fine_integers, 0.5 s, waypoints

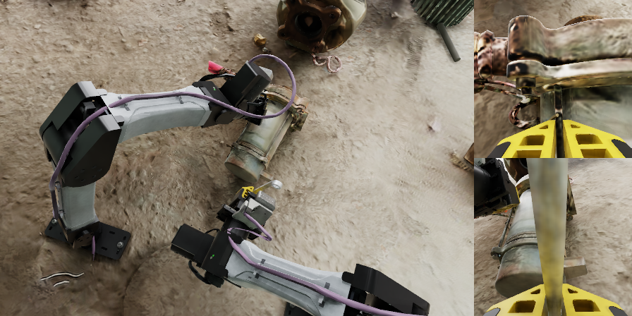R 195 -46 140, 96 -12 -24, -18 -96 -21, 8. L 444 9 119, 65 -30 -70, -22 -95 21, 5. Camera 0 -13 747, 40 4 -91, 30 -95 9
19504,-4606,14032,-23926,4214,-18982,793,44400,913,11944,26604,-1873,10415,474

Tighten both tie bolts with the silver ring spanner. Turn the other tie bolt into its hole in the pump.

19507,-4605,14046,-23918,4213,-18991,0,44761,949,11857,27125,-2011,10745,64
